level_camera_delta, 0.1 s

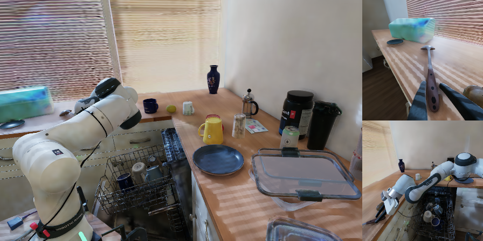R -678 495 1215, -65 65 39, 52 1 85, 36. Camera 517, -2 40 92, 100 4 0

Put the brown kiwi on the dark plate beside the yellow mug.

R501487499501499498501
